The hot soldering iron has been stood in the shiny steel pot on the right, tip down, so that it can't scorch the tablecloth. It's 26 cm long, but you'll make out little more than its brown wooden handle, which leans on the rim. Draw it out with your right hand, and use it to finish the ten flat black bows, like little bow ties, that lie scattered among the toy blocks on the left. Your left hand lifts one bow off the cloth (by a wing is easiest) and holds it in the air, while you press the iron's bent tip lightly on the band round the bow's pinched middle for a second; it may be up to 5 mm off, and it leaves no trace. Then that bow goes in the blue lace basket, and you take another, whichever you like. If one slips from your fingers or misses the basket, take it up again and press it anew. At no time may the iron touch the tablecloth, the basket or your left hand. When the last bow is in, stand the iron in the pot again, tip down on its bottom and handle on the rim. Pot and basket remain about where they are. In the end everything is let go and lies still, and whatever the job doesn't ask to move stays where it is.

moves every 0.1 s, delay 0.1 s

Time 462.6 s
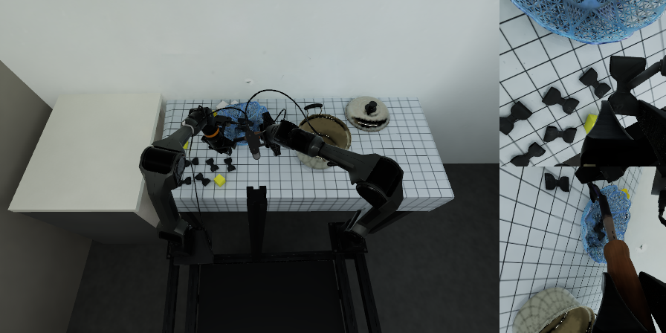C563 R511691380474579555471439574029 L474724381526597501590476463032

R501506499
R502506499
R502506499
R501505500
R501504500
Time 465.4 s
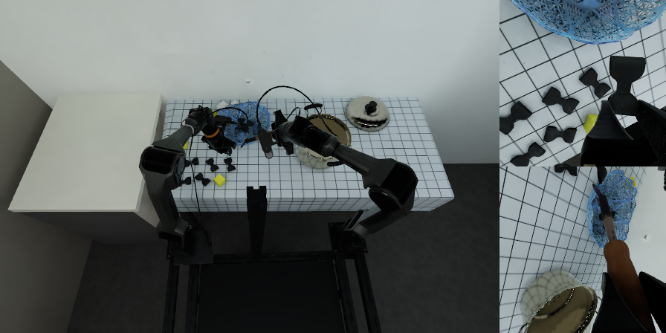C563 R523687377478582553468442575029 L474724381526597501590476463032

R538489483501504503490 L503500507501498500490
R539489483502504503490 L507500514502496500490
R537489484502503502490 L509501517502495501490
R534490486502503502490 L514505524503492502490
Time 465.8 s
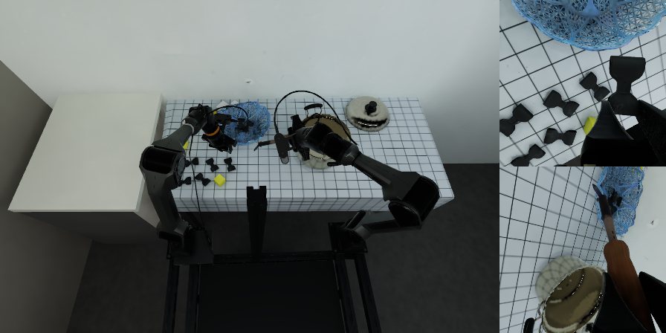C563 R537686371480582554472442577029 L475722384527596504591476466032

R530490487501503502490 L519507531504491503490
R525491488501502503490 L519507533505491503490
R519491490501502503490 L520508535505490503490
R515492492501501503490 L520509537506489504490
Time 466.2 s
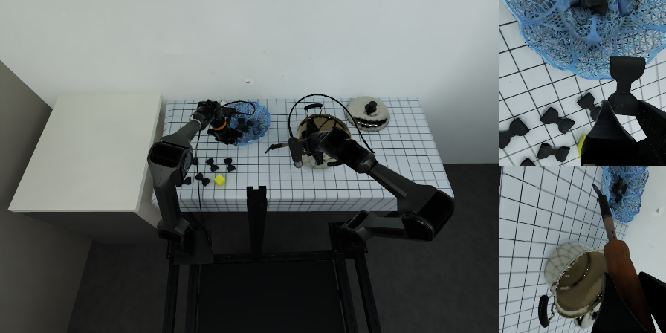C563 R545685368482582554474443577029 L480723393524597510594479473032

R512492494502501503490 L520509537506489504490
R507492496502501503490 L520515536506488504490
R503492498502501503490 L519521535507488504490
R500491499502501503490 L515521527506490503490
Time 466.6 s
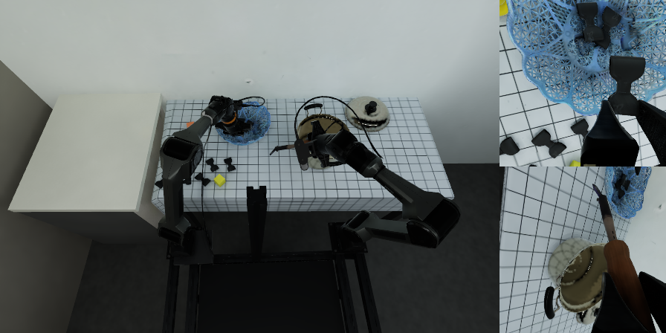C563 R549685366482582554474443577029 L487727406518596520598485486032

R500491499502501503490 L512526522506491503490
R500492499501501503490 L510528518505492503490
R500491499502501503490 L509529517505493503490
R500492500501501503490 L507522512504495502490
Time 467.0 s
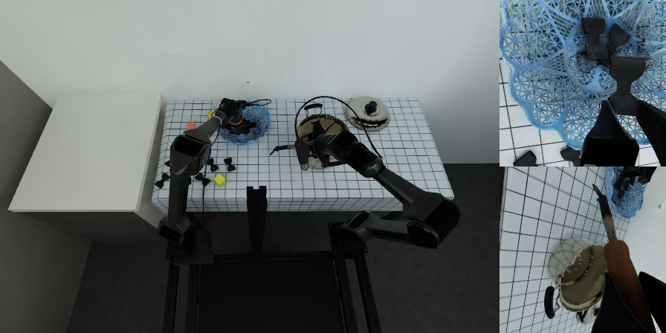C563 R549684366482582555474442577029 L490735412513596526599488495032

R500494500 L506518509503497501490
R499496501 L505516508503498501490
R499498501 L505516507503498501490
L505515506503498502490
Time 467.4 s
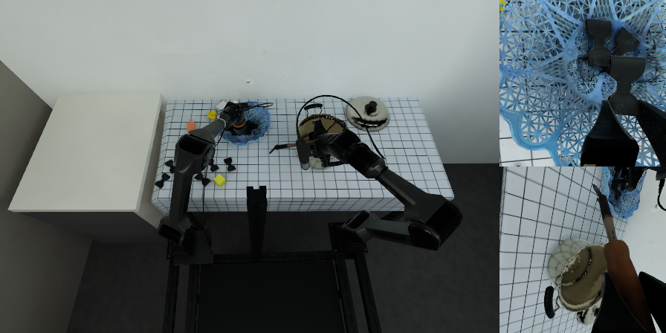C563 R549683366480581555476441577029 L491739414511595529599489499032

L505512505
L505512504
L504512504
L504512504
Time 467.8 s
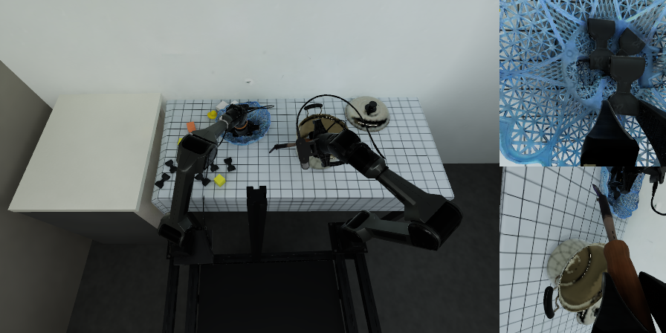C563 R549683366480581555476441577029 L491742415509595530600490501032

L504512503
L504509503501501500520
L503506502501501500520
L503504502501501500517
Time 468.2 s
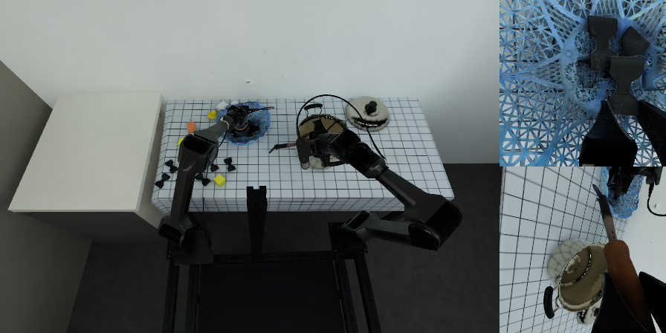C563 R549683366480581555476441577029 L492744415509595530600490501041

L503504501
L503504501
L503504501
L502504501
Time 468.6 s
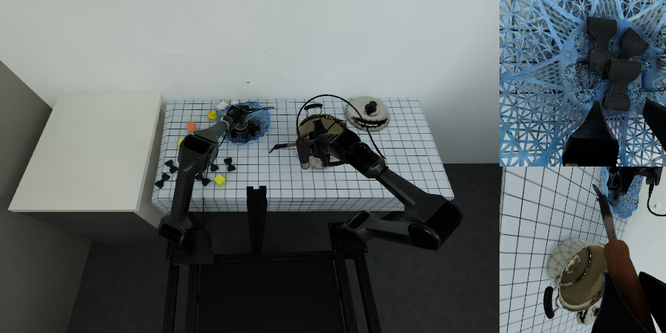C563 R549683366480581555476441577029 L492744416510595530599490501050

L502503500
hold
hold
hold
